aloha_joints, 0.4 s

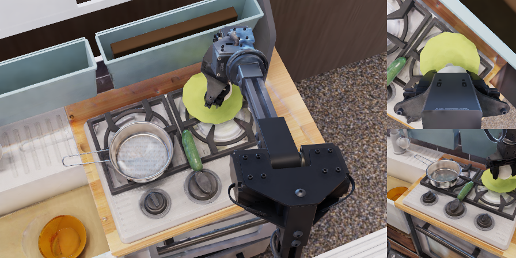R joints -14 21 6 4 56 -56, 367 -78 89, 11 2 -99, 65 -75 6, 42. Camera -15 117 843, 40 -16 -90, -33 -94 2
[-0.251, 0.367, 0.111, 0.066, 0.975, -0.981, 0.75]

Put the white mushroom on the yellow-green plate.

[-0.230, 0.397, 0.129, 0.074, 0.893, -0.866, 0.56]
